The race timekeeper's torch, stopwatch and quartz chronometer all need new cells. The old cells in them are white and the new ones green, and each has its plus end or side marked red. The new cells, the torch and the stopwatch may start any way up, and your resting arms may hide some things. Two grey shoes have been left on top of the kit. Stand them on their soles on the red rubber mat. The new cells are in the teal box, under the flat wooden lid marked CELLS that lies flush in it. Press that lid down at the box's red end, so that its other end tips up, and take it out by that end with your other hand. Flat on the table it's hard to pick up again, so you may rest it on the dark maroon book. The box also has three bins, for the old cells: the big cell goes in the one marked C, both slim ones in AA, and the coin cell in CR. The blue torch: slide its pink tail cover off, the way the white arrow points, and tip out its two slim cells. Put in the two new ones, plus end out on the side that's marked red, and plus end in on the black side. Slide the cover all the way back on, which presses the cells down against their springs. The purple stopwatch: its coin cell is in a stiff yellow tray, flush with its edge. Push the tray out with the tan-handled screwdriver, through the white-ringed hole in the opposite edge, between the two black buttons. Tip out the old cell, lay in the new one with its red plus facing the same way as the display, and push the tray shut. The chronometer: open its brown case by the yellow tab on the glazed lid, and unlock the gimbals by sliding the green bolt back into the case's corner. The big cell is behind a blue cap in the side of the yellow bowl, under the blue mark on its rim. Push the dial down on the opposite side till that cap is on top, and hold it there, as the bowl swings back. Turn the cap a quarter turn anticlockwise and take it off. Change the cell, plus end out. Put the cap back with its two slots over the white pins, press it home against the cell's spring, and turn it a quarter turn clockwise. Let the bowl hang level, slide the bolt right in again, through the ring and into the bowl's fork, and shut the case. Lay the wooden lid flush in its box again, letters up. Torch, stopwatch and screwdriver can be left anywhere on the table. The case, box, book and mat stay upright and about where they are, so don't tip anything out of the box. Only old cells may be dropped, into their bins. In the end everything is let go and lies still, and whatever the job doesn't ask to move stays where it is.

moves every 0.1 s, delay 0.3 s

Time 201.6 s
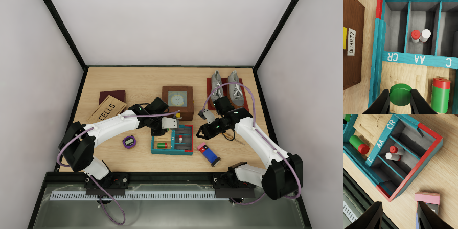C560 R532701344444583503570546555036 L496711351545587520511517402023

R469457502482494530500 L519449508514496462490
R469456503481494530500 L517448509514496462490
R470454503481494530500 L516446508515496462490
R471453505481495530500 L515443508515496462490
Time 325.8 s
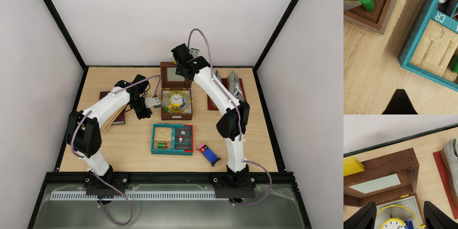C560 R522675417512575565596508474049 L477708370528596504545490411000

R516510484486510510485 L530509531500482510500
R516511484486510510500 L530510531499482510500
R517512484486510510500 L530510530499482511500
R516513485486510510500 L528511528499482511500
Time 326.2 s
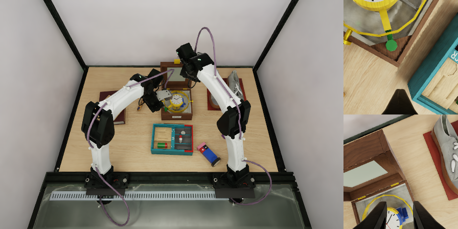C560 R528680414512584553592510463027 L488708381521597510557496418000

R518517483484512511500 L516511516498486510500
R520523481482513511500 L503511504497490508500
R521528479481514512500 L493509496497494507500
R520529479481513511500 L494506497498496505500
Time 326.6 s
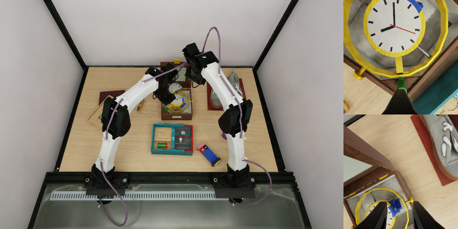C560 R534684411511591541587511453027 L500709392514598514568501427000

R516528479482511510500 L498505500500497503500
R511520482486509509500 L499504501500498502500
R507518484488507507500 L500504502
R505516485489505506500 L500504502
